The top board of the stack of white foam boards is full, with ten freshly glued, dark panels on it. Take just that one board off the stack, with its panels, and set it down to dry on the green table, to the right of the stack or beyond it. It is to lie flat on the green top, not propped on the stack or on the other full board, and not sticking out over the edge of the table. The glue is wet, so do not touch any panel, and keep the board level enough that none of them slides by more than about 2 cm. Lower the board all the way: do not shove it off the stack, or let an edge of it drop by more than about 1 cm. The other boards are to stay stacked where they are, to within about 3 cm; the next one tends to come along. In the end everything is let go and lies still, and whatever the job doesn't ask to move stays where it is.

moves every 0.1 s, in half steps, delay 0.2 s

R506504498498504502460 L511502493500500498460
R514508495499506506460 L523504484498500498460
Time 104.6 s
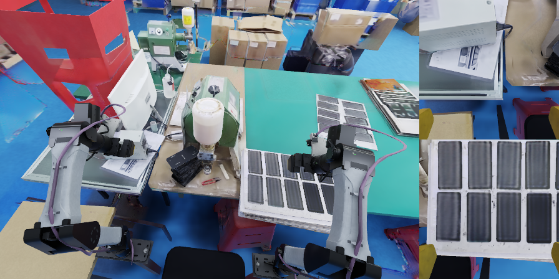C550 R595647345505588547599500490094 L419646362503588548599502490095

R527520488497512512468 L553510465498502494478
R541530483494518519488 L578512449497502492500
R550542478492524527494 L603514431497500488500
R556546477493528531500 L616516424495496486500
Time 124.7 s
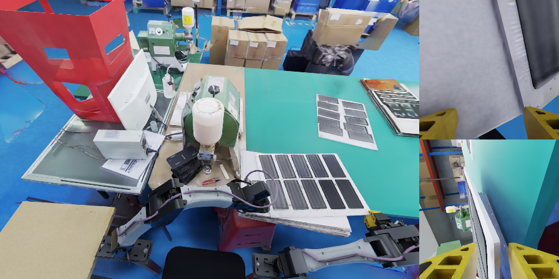C550 R686709328489525596501597475035 L564706331555582517583448478054

R496508500 L419632487486500545500
R496510500 L419632487486500545500
R498510500 L419632487486500545500
R500504500496502500500 L421632487486500545500
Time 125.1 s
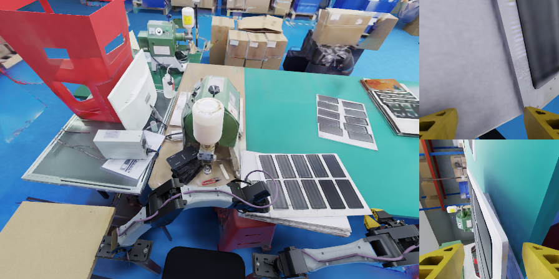C550 R686708328489525596501597475047 L564706331555582517583448478054

R502502498498504498500 L421632487486500545500
R502498498500510498500 L419632487486500545500
R506494498500516498500 L419632487486500545500
R512492497504522498500 L419632487486500545500
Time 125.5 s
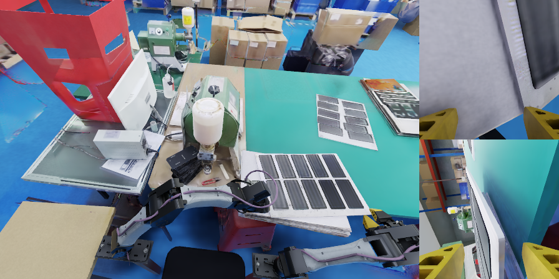C550 R685708328490525596499597475047 L564706331555582517583448478054

R524488496505526494500 L419632487486500545500
R532488497507528491500 L421632487486500545500
R536488497509528489500 L421632487486500545500
R538488499513530487500 L419632487486500545500
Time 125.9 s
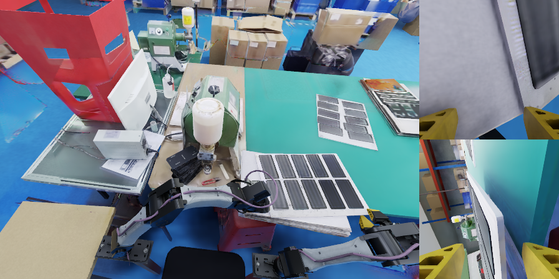C550 R682708328500524597492597476047 L564706331555582517583448478054

R536486501515530485500 L419632487486500545500
R534484503519532482500 L419632487486500545500
R535476505520532480500 L419632487486500545500
R533474505518530478500 L419632487486500545500
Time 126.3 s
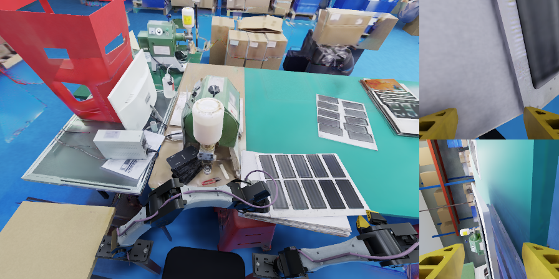C550 R682710328511520597488598482047 L564706331555582517583448478054

R525486506518528480500 L419632487486500545500
R517502509517524485500 L421632487486500545500
R509512509515520489500 L419632487486500545500
R507512507511516489500 L421632487486500545500
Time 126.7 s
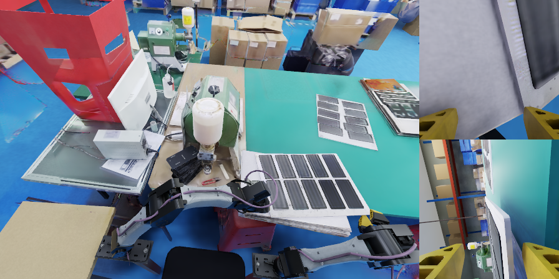C550 R684707328524511596492599491047 L564706331555582517583448478054

R506510505509514489500 L419632487486500545500
R508510503505512490500 L419632487486500545500
R506514503503508494500 L419632487486500545500
R504516502502506496500 L419632487486500545500
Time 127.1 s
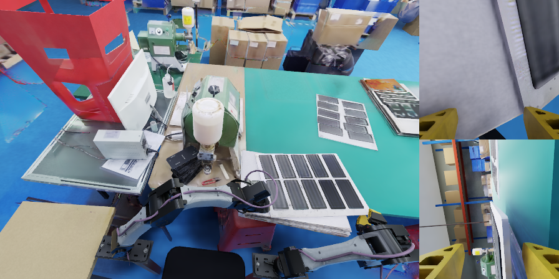C550 R684707329529505595494600497047 L564706331555582517583448478054

R504520502502506498500 L419632487486500545500
R502522504500506498500 L419632487486500545500
R502520502 L421632487486500545500
R502508502 L419632487486500545500
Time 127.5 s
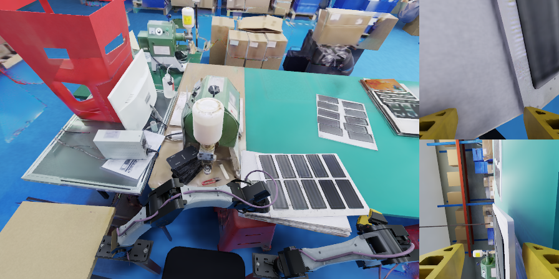C550 R685707329531503595496600498047 L564706331555582517583448478054

L419632487486500545500
L419632487486500545500
L419632487486500545500
L419632487486500545500
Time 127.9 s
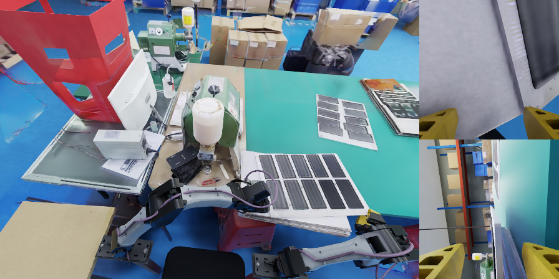C550 R685708329533503594496600498047 L564706331555582517583448478054

L419632487486500545500
R500502500500498500460 L419632487486500545500
R500502500500498500460 L419632487486500545500
R500502500500500500478 L419632487486500545500
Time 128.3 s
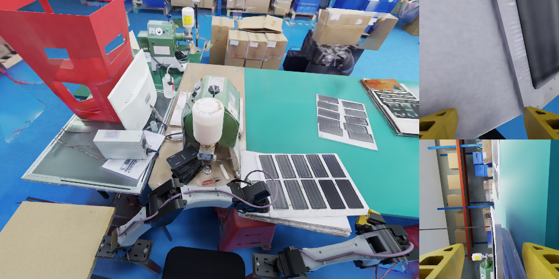C550 R685708329533503594496600498038 L564706331555581517583448478054

R500496500 L419632487486500545500
R502492500 L419632487486500545500
R500492500 L419632487486500545500
R500494500502498500506 L419632487486500545500
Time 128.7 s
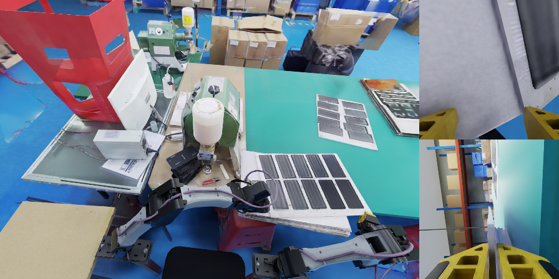C550 R685710329533504594496600497006 L564706331555581517583448478054

R502494500 L419632487486500545500
R502494500 L419632487486500545500
R502494500 L419632487486500545500
R506488501 L419632487486500545500
R510484503 L419632487486500545500
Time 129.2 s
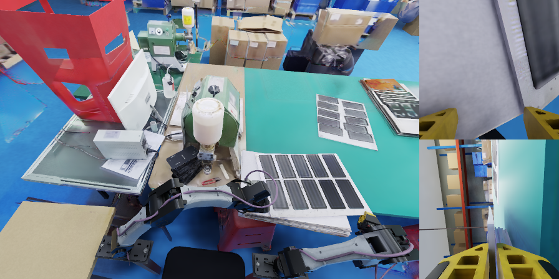C550 R685709329533503594497600497005 L564706331555581517583448478053

R523478508500496500500 L419632487486500545500
R535474511500494502500 L419632487486500545500
R550476516500492502500 L419632487486500545500
R555484515500490502500 L419632487486500545500
R562494519500490504500 L419632487486500545500
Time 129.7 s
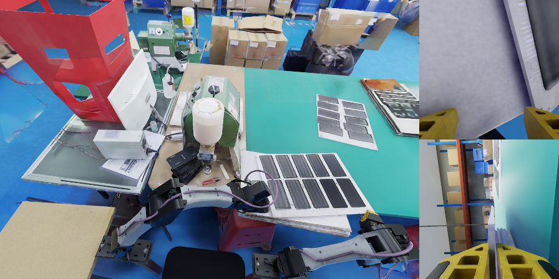C550 R688706331529502596499600498005 L564706331555581517583448478053

R564508519501488508500 L419632487486500545500
R568512520501488510500 L419632487486500545500
R570510520501488510500 L419632487486500545500
R570504520501488510500 L419632487486500545500
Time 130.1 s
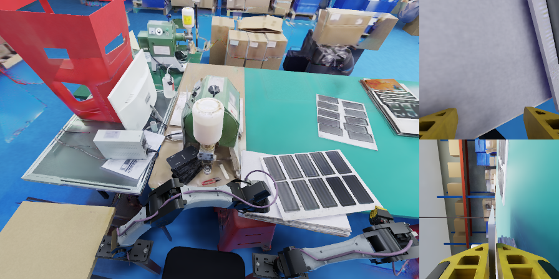C550 R697705334524501597502600499005 L564706331555581517583448478053

R568502520499488510500 L419632487486500545500
R564504519499488512500 L419632487486500545500
R562506517499490512500 L419632487486500545500
R551516514499490512500 L419632487486500545500
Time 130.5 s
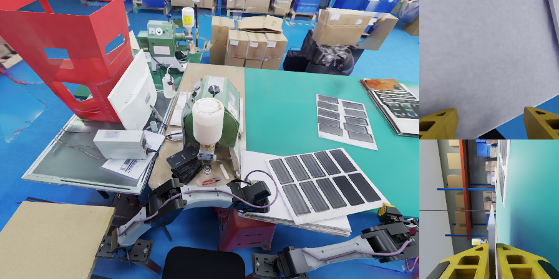C550 R708705338516500599503600499005 L564706331555581517583448478053

R545522512499492512500 L419632487486500545500
R533526509499494512500 L419632487486500545500
R525524506499496510500 L419632487486500545500
R516514501499498508500 L419632487486500545500
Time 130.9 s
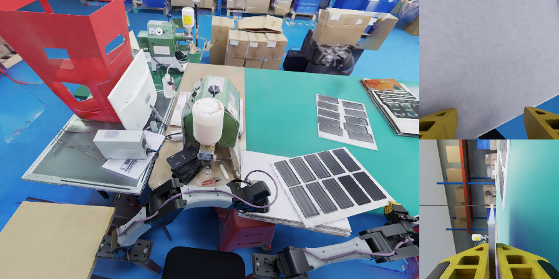C550 R717706341511500599501600499005 L564706331556581517583448478053

R512504499501500506500 L419632487486500545500
R508496497 L419632487486500545500
R506498498 L419632487486500545500
R506498498 L419632487486500545500
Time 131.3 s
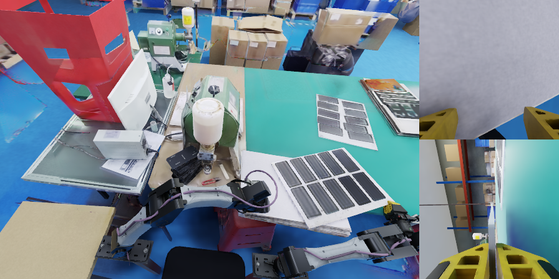C550 R718709342509501600499600499005 L564706331556581517583448478053

R506498498 L419632487486500545500
R506498498 L419632487486500545500
R504498498 L419632487486500545500
R504498498 L419632487486500545500
R504498498 L419632487486500545500
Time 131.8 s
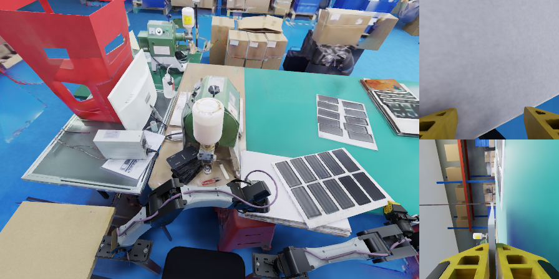C550 R719709342509501600499600499005 L564706331556581517583448478053

L419632487486500545500
L419632487486500545500
L419632487486500545500
L419632487486500545500
